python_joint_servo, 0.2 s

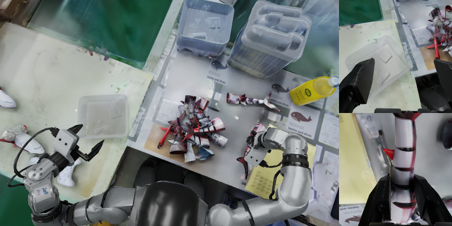R joints -91 -80 98 27 -17 -66 48, 253 -278 76, -2 0 -100, 37 93 -1, 29. L joints 39 66 106 -36 -63 86 -59, 161 276 231, 74 -33 -58, -38 -92 4, 80. Camera 149 39 858, 20 2 -98, 19 -98 2
right.servo_j([-1.587, -1.400, 1.706, 0.470, -0.290, -1.158, 0.830])
right.gripper.move(0.029)
left.servo_j([0.681, 1.150, 1.844, -0.624, -1.105, 1.492, -1.029])
left.gripper.move(0.080)

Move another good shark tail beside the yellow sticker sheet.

right.servo_j([-1.465, -1.340, 1.682, 0.449, -0.461, -1.040, 0.655])
right.gripper.move(0.000)
